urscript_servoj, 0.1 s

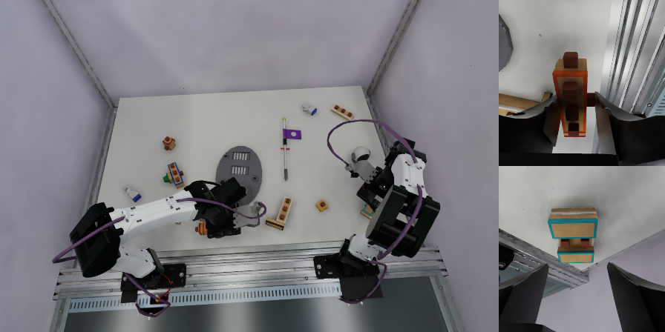R joints -31 82 55 -63 0 -77, 175 -450 78, 0 0 -100, 72 -70 0, 84. L joints -60 82 54 -50 7 29, 122 90 69, -1 -25 -97, -100 -1 1, 42. Camera -179 4 974, 50 -2 -86, -6 -100 -1
servoj([-0.5479, 1.4253, 0.9665, -1.0946, 0.0030, -1.3367]) # right
rq_move(29) # right
servoj([-1.0482, 1.4303, 0.9469, -0.8805, 0.1254, 0.5060]) # left
rq_move(141) # left

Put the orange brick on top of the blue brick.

servoj([-0.9431, 1.4874, 1.0269, -0.9030, 0.0737, 0.3723]) # left
rq_move(255) # left
